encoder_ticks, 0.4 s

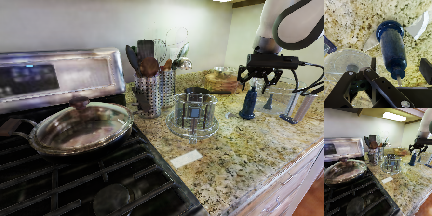R joints -13 8 4 -133 -20 151 56, 555 -106 127, 16 -18 -97, 77 64 1, 69. Camera 197 504 353, 79 -43 -45, -48 -88 0
1897,2136,2094,532,1820,3768,2691,69

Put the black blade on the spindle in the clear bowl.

1902,2156,2082,528,1775,3793,2730,70
